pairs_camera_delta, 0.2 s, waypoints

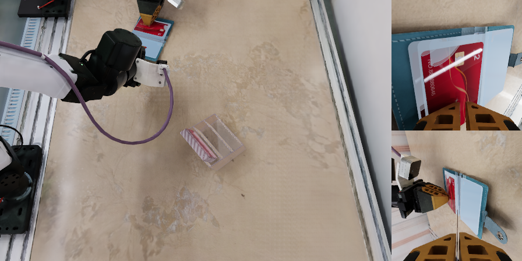R -137 -185 828, 22 -48 85, -20 83 52, 0. L -135 -308 963, -18 92 34, -18 31 -94, 0. Camera 753, 1 -44 -90

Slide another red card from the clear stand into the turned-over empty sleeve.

R: position x=+19 y=-22 z=+36 rotation rx=+5.0 ry=+3.9 rz=+0.8 | L: position x=+1 y=+1 z=+7 rotation rx=+2.8 ry=+0.9 rz=+0.9
